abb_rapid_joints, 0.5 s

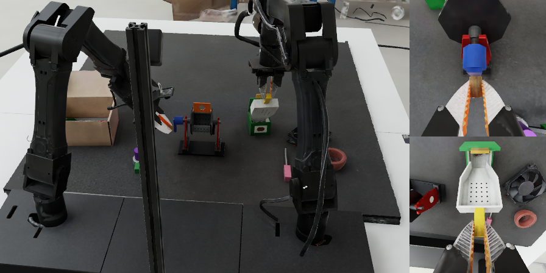R joints 18 117 106 -85 0 3, 361 -192 167, -9 -1 -100, 18 -98 -1, 14. L joints -16 110 61 -24 39 67, 329 72 71, 2 -67 -74, -100 -1 -1, 15. Camera -727 -118 813, 81 7 -59, 8 -100 0
T_ROB_R: MoveAbsJ [18.3,117.4,106.0,-84.5,-0.3,2.9], vmax, fine, tool0;
T_ROB_R: g_MoveTo 13.6;
T_ROB_L: MoveAbsJ [-15.8,110.3,61.2,-24.3,39.2,66.7], vmax, fine, tool0;
T_ROB_L: g_MoveTo 15.0;

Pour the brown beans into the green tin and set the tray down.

T_ROB_R: MoveAbsJ [17.9,117.3,105.7,-84.5,-0.5,3.0], vmax, fine, tool0;
T_ROB_R: g_MoveTo 0.0;
T_ROB_L: g_MoveTo 0.0;
